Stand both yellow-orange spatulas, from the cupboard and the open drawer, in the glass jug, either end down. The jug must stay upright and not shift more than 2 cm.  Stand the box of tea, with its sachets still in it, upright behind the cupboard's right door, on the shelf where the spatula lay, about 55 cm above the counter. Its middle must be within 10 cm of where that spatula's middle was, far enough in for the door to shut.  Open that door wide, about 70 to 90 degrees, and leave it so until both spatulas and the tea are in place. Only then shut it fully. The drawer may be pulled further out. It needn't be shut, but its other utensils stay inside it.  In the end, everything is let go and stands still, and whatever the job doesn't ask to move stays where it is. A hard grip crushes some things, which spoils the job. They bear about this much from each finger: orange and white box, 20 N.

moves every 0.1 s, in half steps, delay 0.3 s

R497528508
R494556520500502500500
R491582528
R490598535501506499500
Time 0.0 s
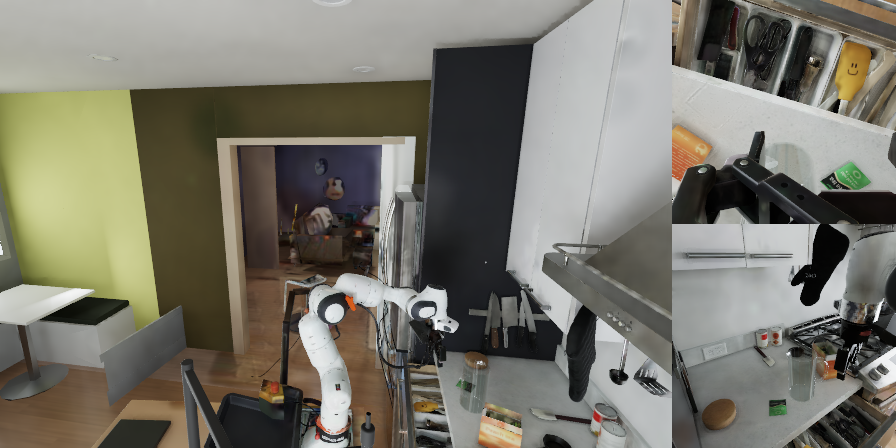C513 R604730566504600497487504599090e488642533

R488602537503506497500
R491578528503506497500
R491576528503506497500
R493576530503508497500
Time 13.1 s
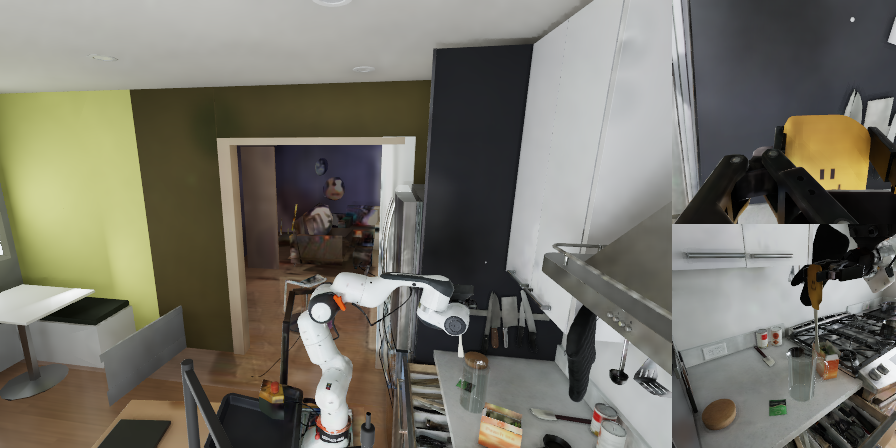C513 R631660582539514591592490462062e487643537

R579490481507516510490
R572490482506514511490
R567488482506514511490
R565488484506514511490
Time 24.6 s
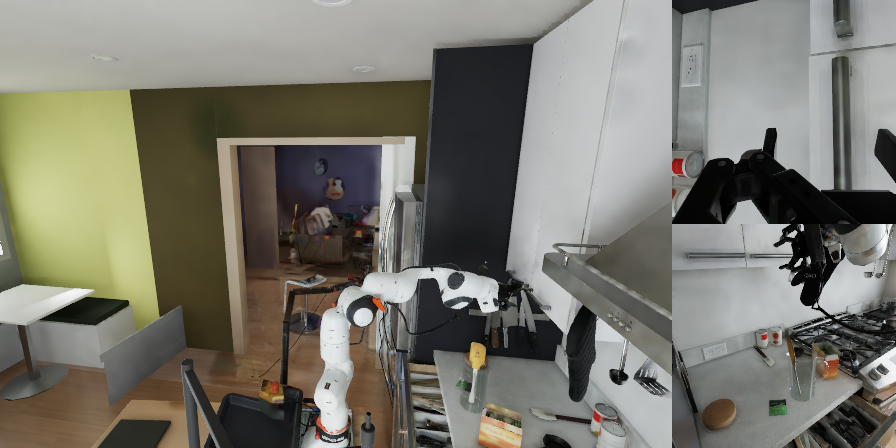C513 R686649561590533530536407494075e516644534

R530490510
R528492512
R528494512
R530496510
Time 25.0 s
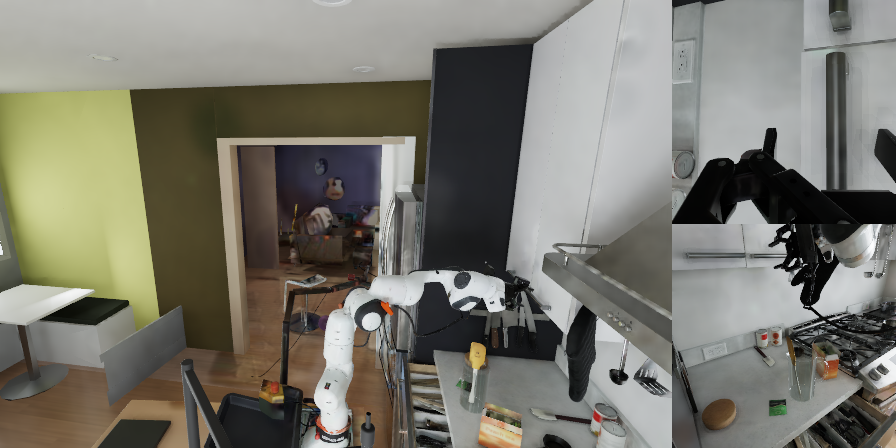C513 R692649561590533529535407496075e523646532

R528496509
R525496506
R518496502
R514494500
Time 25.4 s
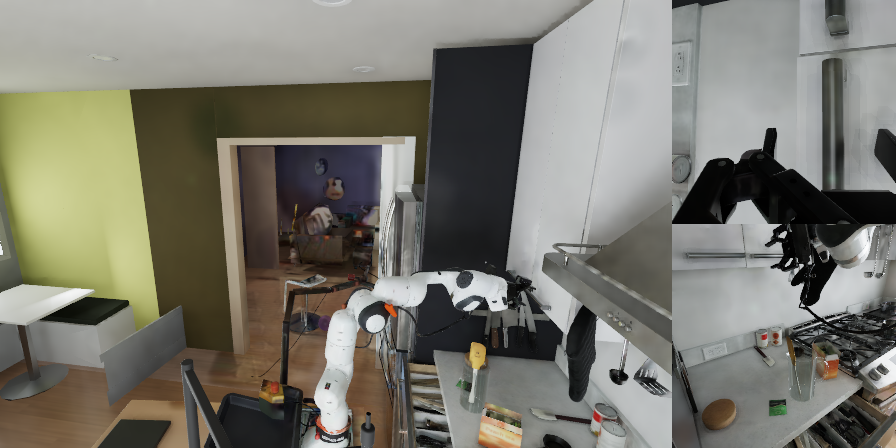C513 R695648562590533529535407496075e526647532

R508494500
R507494499
R506496500
R506496500
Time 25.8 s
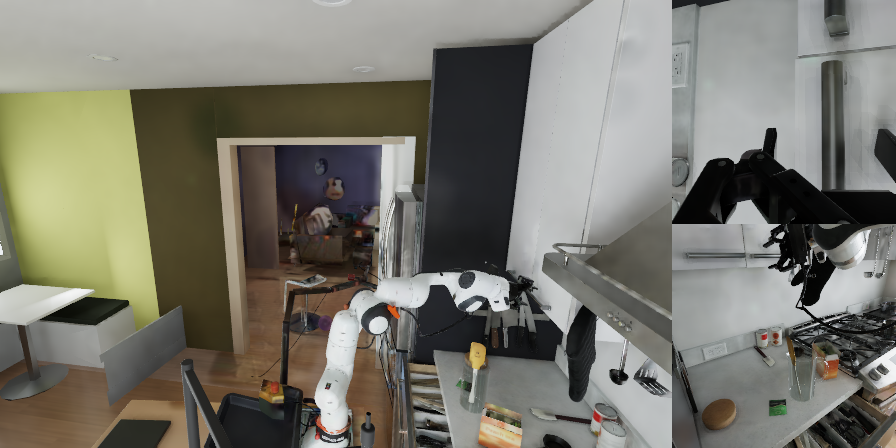C513 R697649563590532530535406495075e528648531

R504498499
R504498499
hold
hold
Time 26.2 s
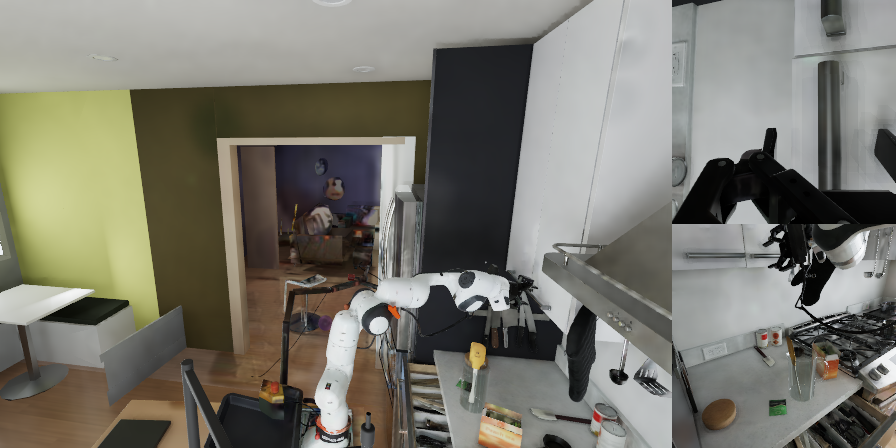C513 R697648563590532529534406495075e528648531

R500498500500500500460
R500498500500500500460
R501498501500500500460
R501500501500500500460
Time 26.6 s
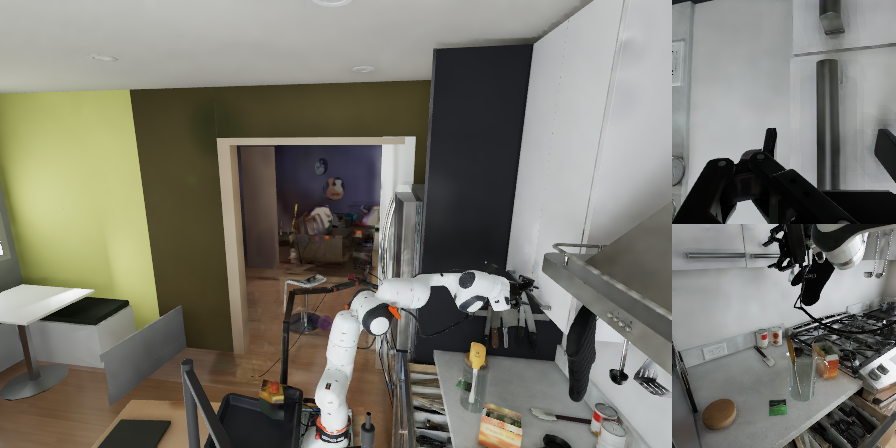C513 R698648563591531529534406495073e529649531

R501502501500500500460
R500502500500500500460
R501502499500500500466
R501500499500500500476
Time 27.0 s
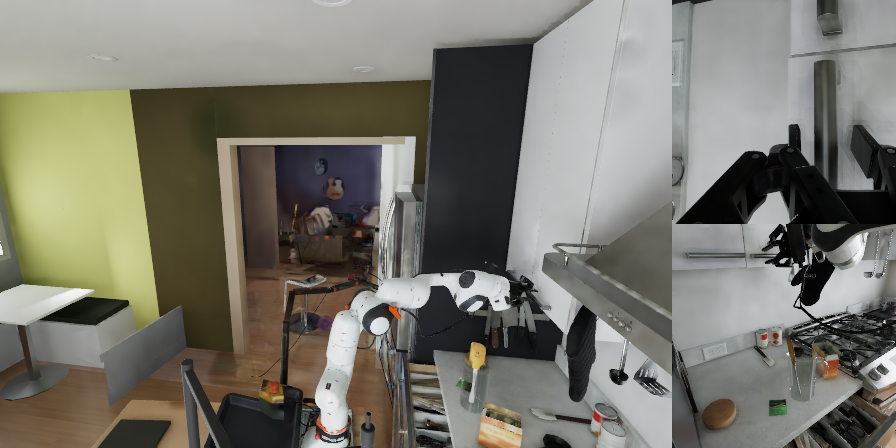C513 R698648563591531529534406495038e529649531

R501498499500500500481
R501498499500500500480
R472496497497496500480
R442496495492492500490
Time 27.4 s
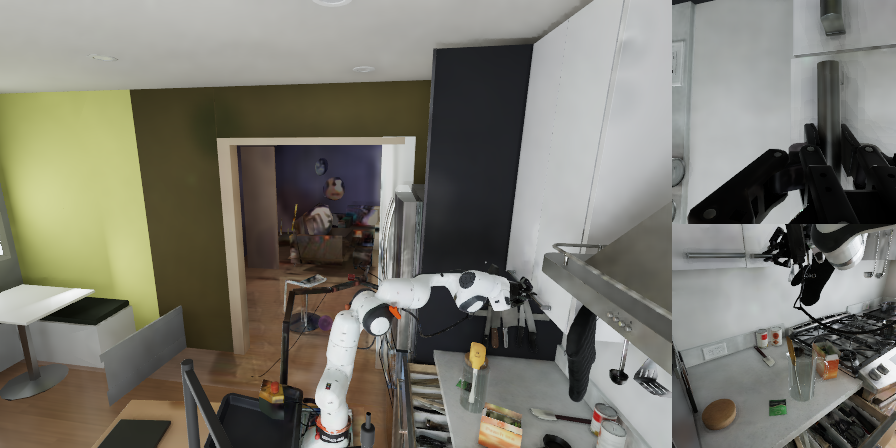C513 R698648563591531529534406495020e529648531

R412496488489490500490
R386498483483488500490
R386498480483490503490
R376498470482490501490
R373496462480490500490
R384496462483492500490
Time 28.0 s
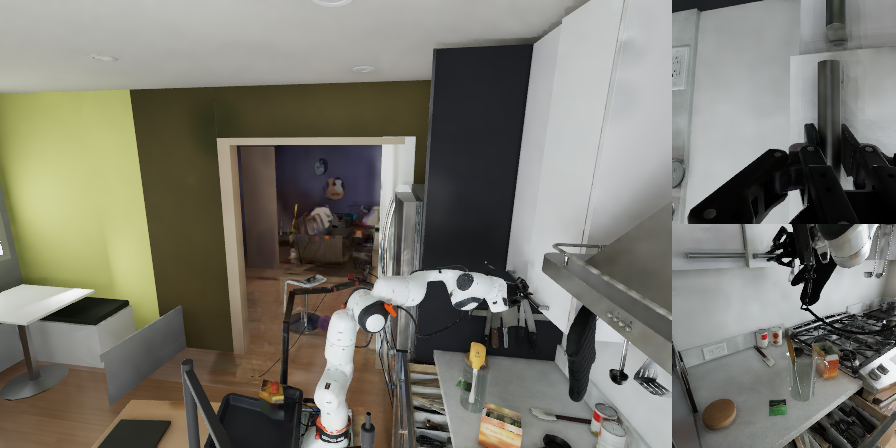C513 R692648563589531533533406499020e524647532

R383496452483492497490
R382496442483490497490
R393496445484492496490
R393494437485492493490
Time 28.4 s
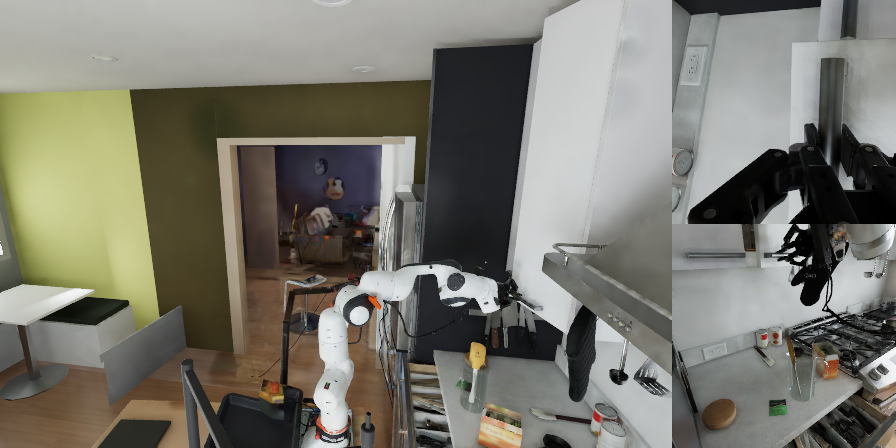C513 R681648561587533535533406507020e511643535

R393494428486492491490
R406494433486492491490
R407494423487490490490
R409494416486490489490
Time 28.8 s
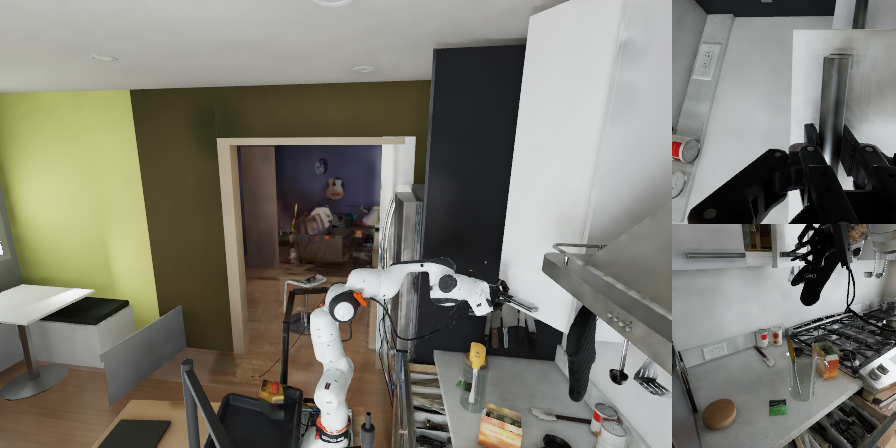C513 R669648555586535538532406514020e500642537

R422494423489492489490
R425494414489492486490
R427494409489492486490
R437494419492492486490
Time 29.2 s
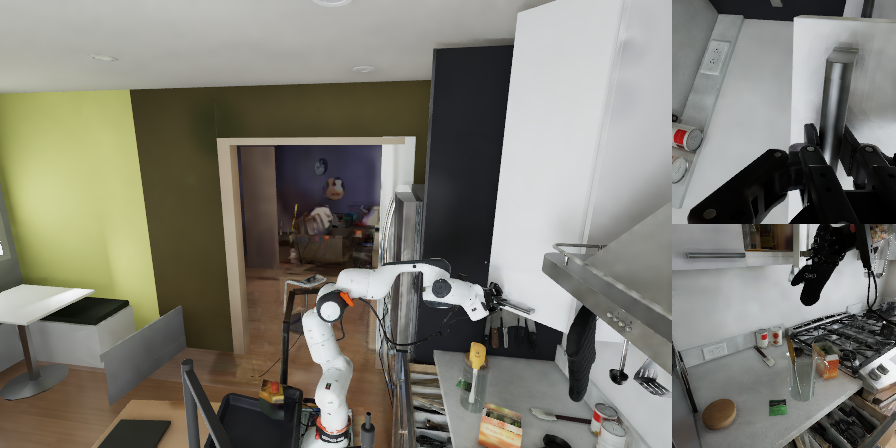C513 R660648547584535541528406521020e491642537

R442494412490492484490
R444494406492492483490
R453494417493492484490
R458494418495492483490
